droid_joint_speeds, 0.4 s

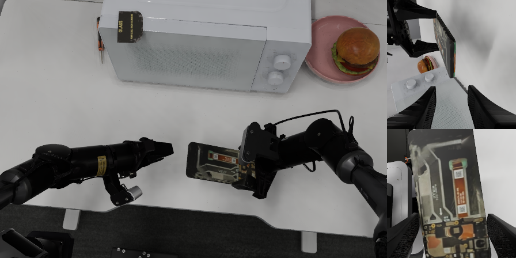R joints 17 91 -45 47 50 -94, 227 -107 114, -5 57 -82, 98 -14 -16, 83. L joints -28 80 -25 76 -35 51, 226 64 169, 36 -79 -50, -6 52 -85, 38. Camera 6 -22 942, 34 3 -94, 9 -100 0

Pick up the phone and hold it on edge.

[0.00, 0.00, 0.00, 0.00, 0.00, 0.00, 0.29, -0.49, 0.51, 0.40, -1.89, -0.75, 1.41, 0.62]
